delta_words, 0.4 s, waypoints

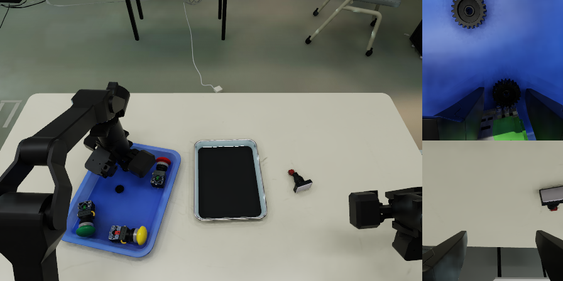R 343 521 233, -5 78 62, -100 0 -9, 55. L -228 635 373, -1 100 0, -87 0 50, 33. Camera 649, 0 81 58, 100 0 0

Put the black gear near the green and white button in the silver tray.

R up 1 tipaway 0 open 2 L away 1 tipaway 0 close 33
